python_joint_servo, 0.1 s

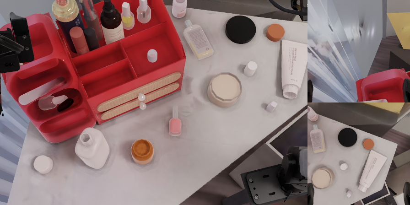R joints -13 76 98 -83 -5 -11, 273 -359 306, 49 -3 -87, -2 -100 2, 98. L joints -35 65 79 -45 -38 -7, 313 214 367, 91 11 -40, 3 -98 -20, 98. Camera -39 24 829, 34 -8 -94, -23 -97 0
right.servo_j([-0.235, 1.323, 1.706, -1.447, -0.089, -0.199])
right.gripper.move(0.098)
left.servo_j([-0.613, 1.141, 1.386, -0.777, -0.665, -0.130])
left.gripper.move(0.098)

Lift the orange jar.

left.servo_j([-0.720, 1.161, 1.334, -0.705, -0.736, -0.162])
